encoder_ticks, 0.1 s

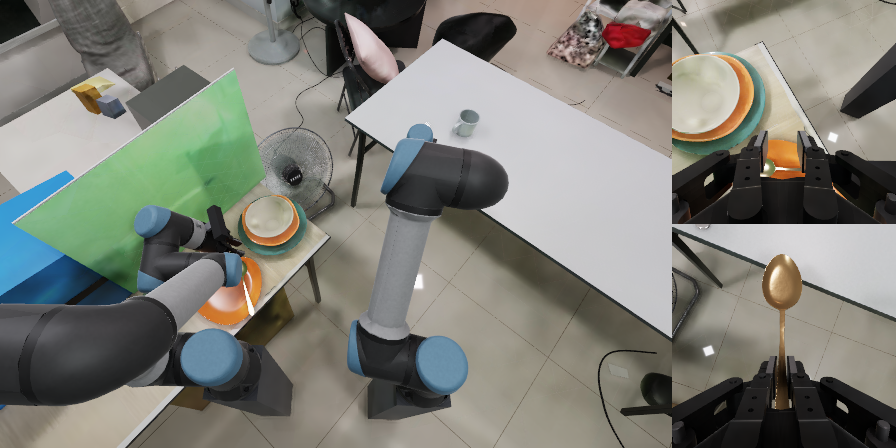R joints -193 -46 98 -156 -95 6, 696 -288 102, 20 -14 -97, -33 -94 6, 9. L joints -180 -99 151 -155 -117 64, 319 273 239, 19 -46 -87, -92 -39 0, 28. Camera -143 -17 1229, 49 1 -87, 3 -100 1
-143,1525,3168,278,966,2118,9,4,923,3768,287,712,2781,28

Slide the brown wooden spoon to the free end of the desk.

-55,1478,3205,303,1025,1937,0,4,923,3768,287,712,2781,27
